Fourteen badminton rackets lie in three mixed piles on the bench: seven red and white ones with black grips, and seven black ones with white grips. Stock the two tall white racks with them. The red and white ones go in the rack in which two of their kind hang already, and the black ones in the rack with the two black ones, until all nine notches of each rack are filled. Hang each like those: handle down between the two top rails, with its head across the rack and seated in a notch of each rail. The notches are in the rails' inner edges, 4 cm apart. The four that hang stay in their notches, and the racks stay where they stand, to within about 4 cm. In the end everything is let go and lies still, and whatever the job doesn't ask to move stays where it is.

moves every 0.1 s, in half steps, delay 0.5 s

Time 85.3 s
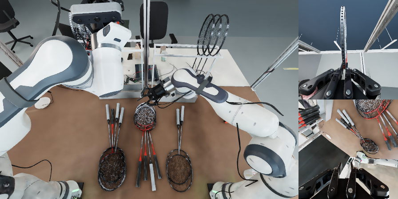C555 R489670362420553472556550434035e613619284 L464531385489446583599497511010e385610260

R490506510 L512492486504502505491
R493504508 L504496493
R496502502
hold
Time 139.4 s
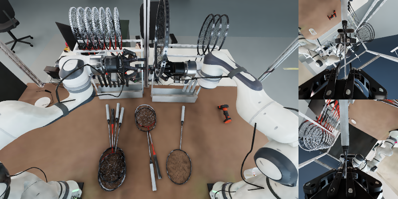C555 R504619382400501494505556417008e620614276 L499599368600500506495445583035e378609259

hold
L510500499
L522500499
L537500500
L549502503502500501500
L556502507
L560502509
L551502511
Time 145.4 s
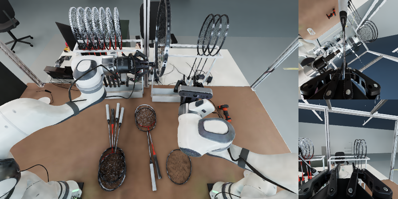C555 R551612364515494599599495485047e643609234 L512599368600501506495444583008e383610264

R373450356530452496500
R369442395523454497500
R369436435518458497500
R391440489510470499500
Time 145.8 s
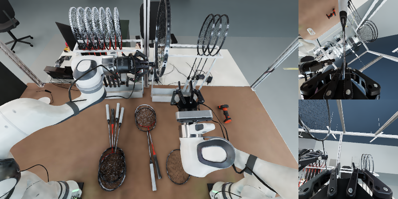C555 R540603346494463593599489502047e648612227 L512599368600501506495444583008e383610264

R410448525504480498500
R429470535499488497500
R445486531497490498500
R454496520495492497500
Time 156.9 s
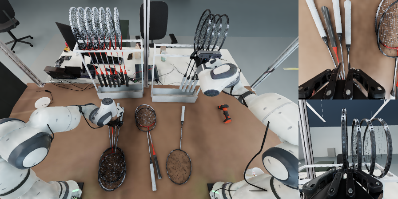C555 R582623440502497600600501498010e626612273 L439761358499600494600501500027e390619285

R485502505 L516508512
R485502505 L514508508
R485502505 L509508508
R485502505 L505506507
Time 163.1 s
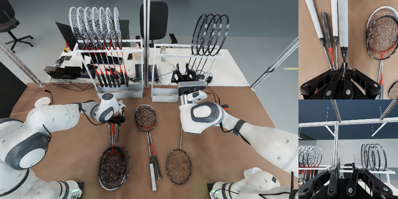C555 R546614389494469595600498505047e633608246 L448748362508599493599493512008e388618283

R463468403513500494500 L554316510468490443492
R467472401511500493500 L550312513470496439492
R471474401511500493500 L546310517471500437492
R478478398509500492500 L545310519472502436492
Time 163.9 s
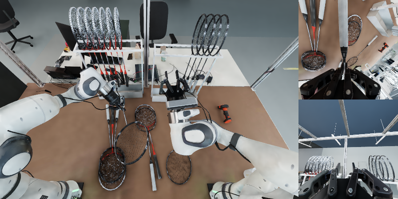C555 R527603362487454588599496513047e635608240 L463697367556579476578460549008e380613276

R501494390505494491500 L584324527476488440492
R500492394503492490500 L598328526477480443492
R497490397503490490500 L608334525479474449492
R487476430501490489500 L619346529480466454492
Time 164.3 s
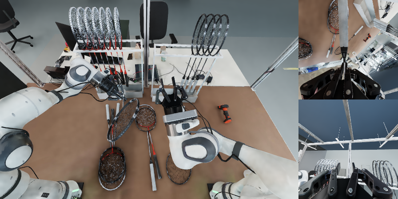C555 R521598346480449584598493519047e638609235 L468671371577555469561446558009e378614279

R475464463501492489500 L628356527482460460492
R474462501499496490500 L629374521484458468492
R469460526500498491500 L626388514485456473492
R469468538500500493500 L599412508489462480492
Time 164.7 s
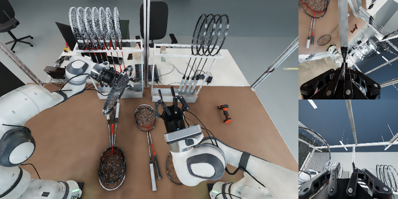C555 R518595330473445579596489525047e644610230 L480647376592528473539439569009e378615281

R471476543498500492500 L575430506492470486492
R473488535498502492500 L539452504494482490492
R479492525498502492500 L513466505498490492492
R482496515500502493500 L499474506500494493492
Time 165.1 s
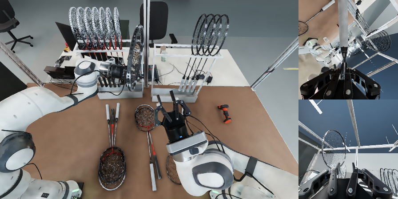C555 R516590322468444577594487530047e648611228 L499629381599508491513441580009e381615280

R486498513500502493500 L497478505499496495492
R487498511500502493500 L497478501500496493492
R489498512500502493500 L497478501501498494492
R490498510499502495500 L498482499
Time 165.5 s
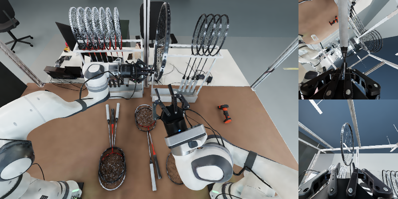C555 R514587326467444576594487531047e646611230 L511622382600503504498444583009e385614277

R493498508 L499486497
R495500504 L498492496
L499496497
hold
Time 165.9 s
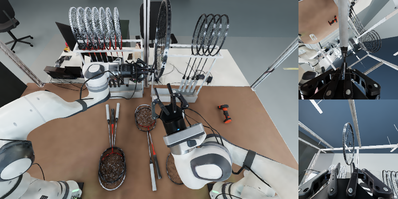C555 R513587326467445577594486531047e645610230 L511621382600502506497445583009e385614277

L499504497
L498504499
L498504499
L498506499
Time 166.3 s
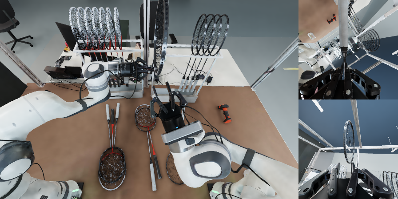C555 R512586328466446577594484530047e644610231 L511618383600500506495445583009e385614276

L498506499
L499506497
L499504497
hold
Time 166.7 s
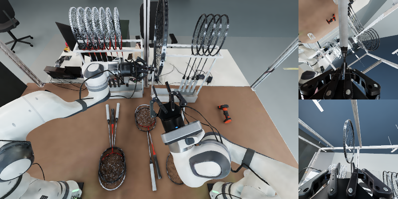C555 R512586328466446577594484530047e644610231 L511618382600500506495444583009e385614276

hold
hold
hold
R499496506499508506500
R495490513499516511500
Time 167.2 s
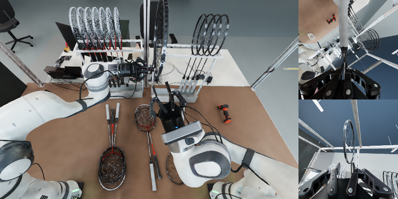C555 R512586328466446577594484530047e644610231 L511619382600500506495444583009e385614276

R487480523499530518500
R477476533498538524500
R468470553498540524500
R463466569496540523500
R470464577497530517500
R478466575498520512500
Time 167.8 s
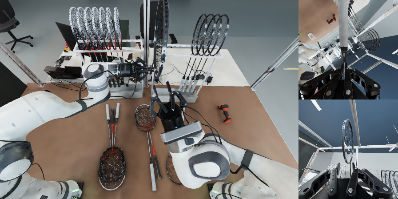C555 R512585328471446579596487527047e642610232 L511619382600500506495444583009e385614276

R486476552498512508500
R495482529500508504500
R497488510501506503460
R499494502502506501460
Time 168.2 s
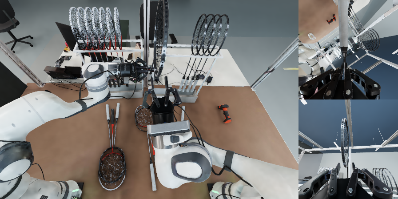C555 R510581333491444583600498510047e631608239 L511619382600501506495444583009e385614276

R500498500502504501460
R500500500502504501467
R500500500502504501477
R498500499502504501487
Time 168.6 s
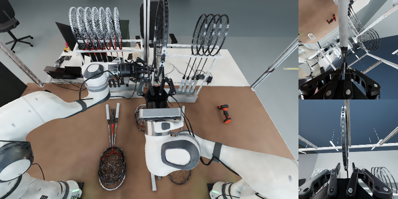C555 R508578341497446584600502505045e624608245 L511619382600501506495444583008e385614276

R498500499502502501490 L497500501500500500526
R500500500502502501490 L495500501500500500526
R510476503502500501490 L470500499500500500525
R519450504 L447500495500500500516
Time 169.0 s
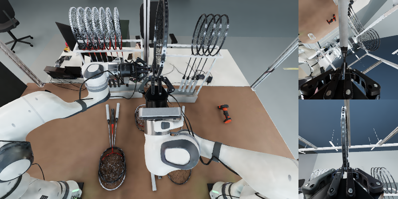C555 R508577341498445584600502504012e624609246 L511619382600501506495444583009e385614276

R537406507503500499490 L406520490498504503506
R552374514504500498490 L374538483499506506500
R564348518503500495490 L374588483499514513500
R572334518 L387628479499520518500
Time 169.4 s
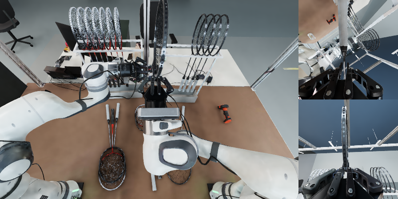C555 R508578341500445584600502502011e623609246 L511619382600500507495444583023e384614275

R575338529 L420666479500526525500
R576346541500498496490 L445682480499528527500
R573366565 L459686483500530528500
R570384584 L465686489501532531500
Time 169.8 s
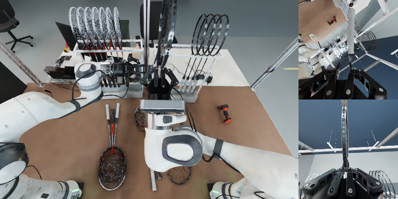C555 R512566343502444583600503500011e624608246 L499621383600501506496445583035e381612273

R564410601499496495490 L464674491504530532500
R557428611498496496490 L462662494506530533500
R538452598498494496490 L467626497507526527500
R524468583498494496490 L475594500506522522500
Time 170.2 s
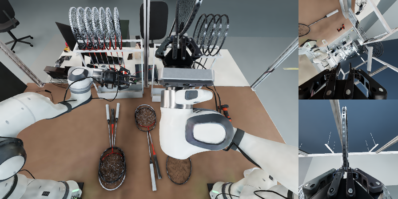C555 R524541347503442582600503498011e628608245 L485643382599512497509445583034e378612273

R505482551498494496490 L485554503504516514500
R495490525497494498490 L494528503502512508500
R491492508497492498490 L496514502501510505500
R493494500499492497490 L498508503502508504500
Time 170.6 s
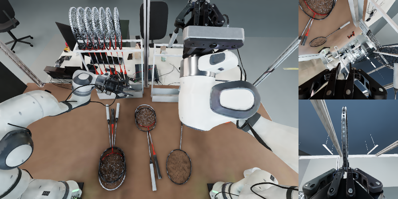C555 R536527361504442582600502496011e628608248 L480669380595529486528447580034e378615281

R495494497499492497490 L498508503501508503500
R497496498499494497490 L498510503501508503500
L498510503501506503500
L501508505
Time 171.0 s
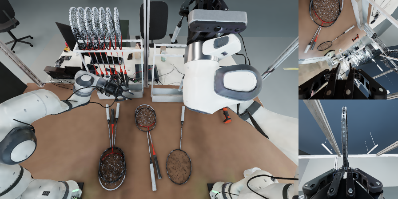C555 R539525369504443582600502496011e626608252 L477678379592535482535448578034e378616284

R503500502 L503506502
R504500500 L504502500
hold
hold
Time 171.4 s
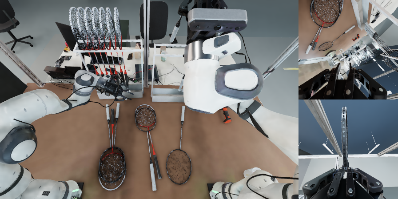C555 R537524369502443582600501498011e626608253 L477678379591536480537447576034e378617284

hold
hold
hold
hold
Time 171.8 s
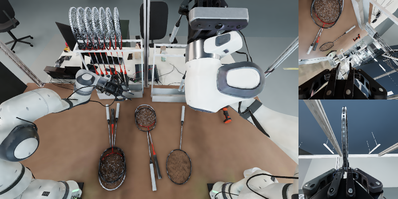C555 R538524370501443582600501499011e626608253 L477679380591536479539447576034e378618286

hold
R503524511 L496512495501502505486
R508544523 L491528492503506511486
R514570540497500501490 L485552489506510517489
R521584551496500502490 L481570489509512524500
R527594562496498502490 L476594489513516530500
R530596568496498502490 L474610490517518535500
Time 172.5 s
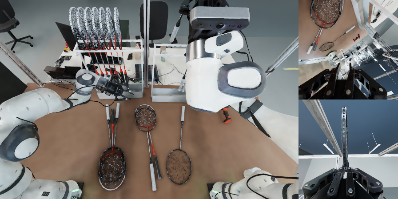C555 R538524370501443582600501499011e626608253 L477679380591537479539447576033e378618286

R534598577496498502490 L470620492520518537500
R536600585495496501490 L466622492522518538500
R537600593495496501490 L459620488524518539500
R536600599492496502490 L452620484527518538500
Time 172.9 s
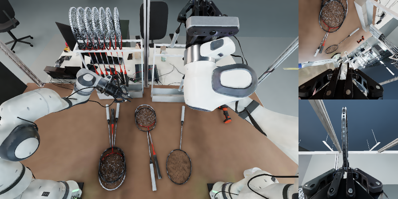C555 R539534377502447585600500498011e627608253 L474686377585546475548449571020e378618287

R532600601490496501490 L442614481527518538500
R528600601489496503490 L435610477529518537500
R527600598487496502490 L430602474529518537500
R526600596487496502490 L426596469531518538500
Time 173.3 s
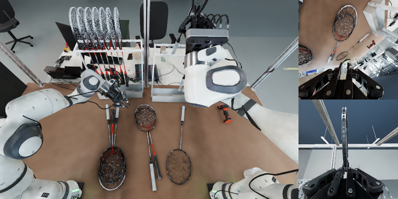C555 R546550390502452588600500497011e628608254 L468703375571564471566455561020e380619288

R527602594483496502490 L426582465532520537500
R529604590482496503490 L428570461532524537500
R528604588480496502490 L432556459530526536500
R530606589477498503490 L433546460531528534500
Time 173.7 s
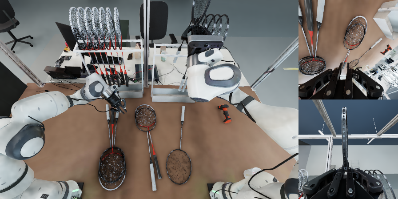C555 R553567406503461592600500497011e627609258 L459721372552581473580464548020e382619288

R526606584476498505490 L438546460530528533500
R523604580476498505490 L441550462530526533500
R516600569479498504490 L449564464525522528500
R509598561482498503490 L457578466523518525500
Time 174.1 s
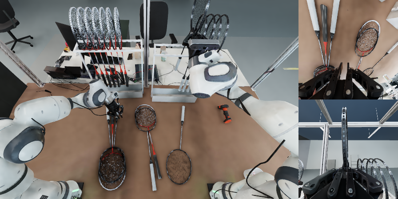C555 R560585420502471596600499498011e626610263 L449735369532593479591476533020e383618286

R504594549485498503490 L468588470518512517500
R501592542485498503490 L479594476515508511500
R500582532489500503490 L492594486509504505500
R498574524494500503490 L500590491506500501500
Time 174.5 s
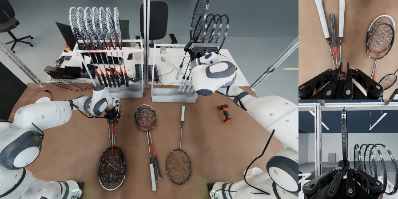C555 R567603432502485599600500498011e625611269 L439744365511599488598491515020e384617282

R494562515 L506574497
R491550508 L508560498
R490528506 L510536499
R491510504 L511518501
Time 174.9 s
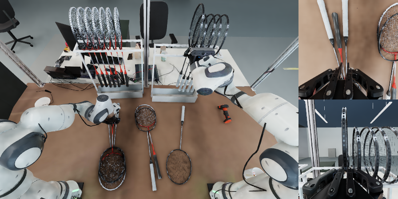C555 R570618438502495600600499498011e624613274 L434756361500600495600500506020e385617283

R492500502 L511506501
R492498502 L511502501504498498500
R492498502 L511502501
R494498503 L511502501
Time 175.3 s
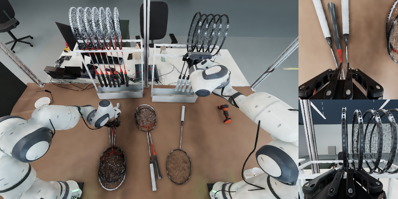C555 R571628441502500600600500498011e623614276 L433767360499600496600502505020e387621289

R495498501 L509502500
R495496501 L505502499
R494496499 L502504497
R496498500 L500504496
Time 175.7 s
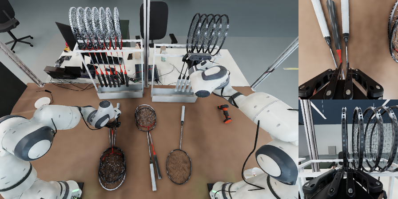C555 R571629441501500600600500499011e622614276 L433768360499600496600502505020e388621290

L500502496
hold
hold
hold
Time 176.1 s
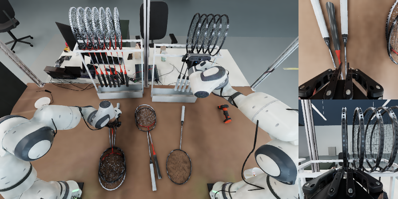C555 R570629441501498600600500499011e622614277 L434768360500600497600501506020e388622290

hold
L500510500
L500520500
L500530500
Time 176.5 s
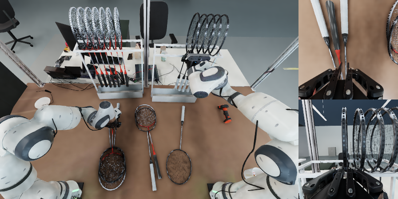C555 R570629441502497600600500498011e622614277 L434768360500600497600501506020e388622290

L500536500
L500528500
L501518503
L500506504
L499500506
L498498508
L499498506
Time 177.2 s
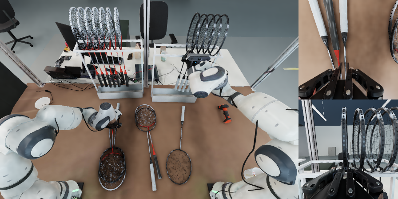C555 R570629441502497600600500498011e622614277 L434772359500600497600500506020e388623292

L499498506
L499498506
L499500506
L497500505
L496500502
L496502502
hold
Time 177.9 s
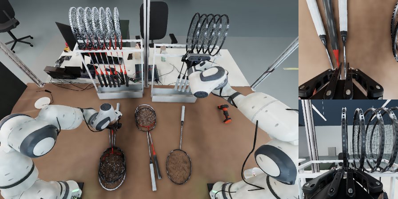C555 R570629441502497600600500498011e622614277 L434773359500600497600500506020e389624293

hold
hold
hold
hold
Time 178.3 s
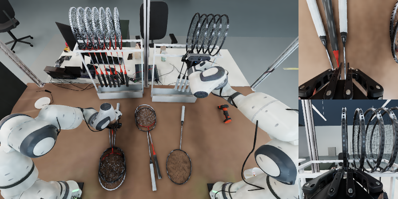C555 R570629441502497600600500498011e622614277 L434773360500600497600500506020e389624293

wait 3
R500500500498500499518 L499506497
R500500500498500499518 L499514497
R500500488498500499517 L499522497
R500500477497500501508 L501526498
R500502456 L502528501
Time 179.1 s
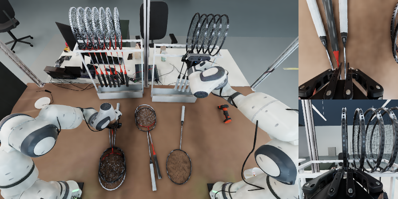C555 R570629441502497600600500498011e622614277 L434774360500600497600500506020e389624293

R502502436 L504528505
R502504411 L506520506
R505504395 L506512506
R501502381503502499500 L506506506
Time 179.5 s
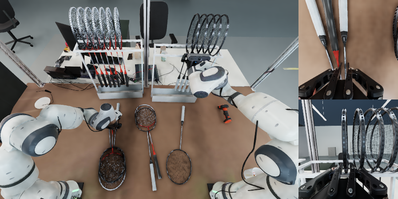C555 R570628441502497600600500498029e622614276 L434775359499600496600501506020e389625294

R497502372 L506502506
R485498369508504498518 L506500506505498499480
R477494372511502497518 L506500506504498498480
R465488381514502496515 L503502502504498498483
